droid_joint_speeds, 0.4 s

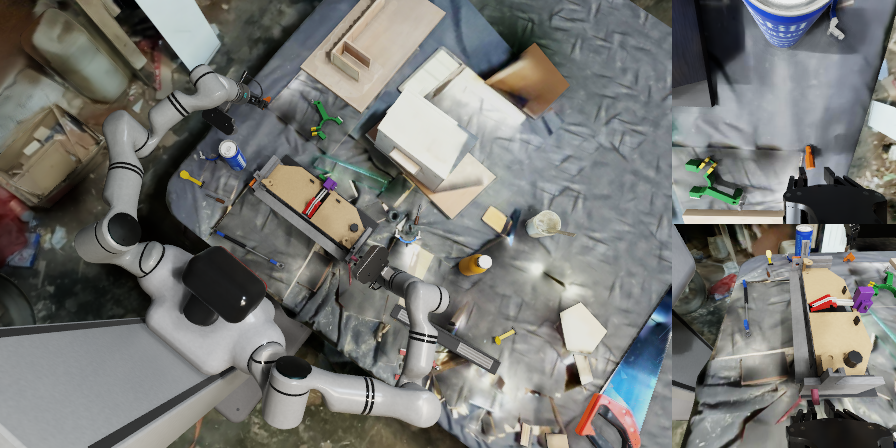R joints 32 66 -111 -88 -78 -79 113, 306 -188 95, -1 50 -87, 100 1 0, 19. L joints -45 -79 103 61 125 75 -19, 501 348 70, 38 3 -93, -6 100 1, 31. Camera 179 -200 1321, 14 11 -98, 63 -78 0

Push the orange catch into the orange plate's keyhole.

[0.00, 0.00, 0.00, 0.00, 0.00, 0.00, 0.00, 0.70, 0.00, -0.02, -0.01, -0.11, 0.01, -0.08, 0.00, 0.52]
